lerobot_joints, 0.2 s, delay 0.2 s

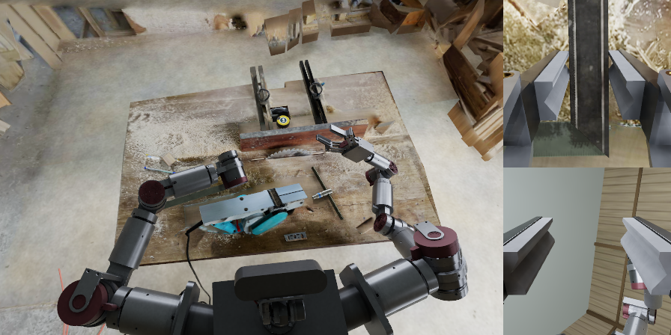R joints 132 -76 -45 -35 104 105 -2, 497 -251 356, 18 81 55, 6 55 -83, 51. L joints -5 95 14 -50 -84 75 -87, 536 110 75, 35 7 -93, 22 -97 1, 30. Camera -88 44 1210, 49 -3 -87, -10 -99 -2
{"right_j1.pos": 132.3, "right_j2.pos": -76.3, "right_j3.pos": -44.5, "right_j4.pos": -34.6, "right_j5.pos": 104.0, "right_j6.pos": 105.3, "right_j7.pos": -2.4, "right_grip.pos": 62, "left_j1.pos": -5.3, "left_j2.pos": 95.4, "left_j3.pos": 14.2, "left_j4.pos": -49.6, "left_j5.pos": -83.9, "left_j6.pos": 75.5, "left_j7.pos": -87.1, "left_grip.pos": 36}

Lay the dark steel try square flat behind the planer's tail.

{"right_j1.pos": 132.3, "right_j2.pos": -76.3, "right_j3.pos": -44.5, "right_j4.pos": -34.6, "right_j5.pos": 104.0, "right_j6.pos": 105.3, "right_j7.pos": -2.4, "right_grip.pos": 62, "left_j1.pos": -5.3, "left_j2.pos": 95.4, "left_j3.pos": 14.8, "left_j4.pos": -50.0, "left_j5.pos": -84.1, "left_j6.pos": 75.8, "left_j7.pos": -87.0, "left_grip.pos": 0}
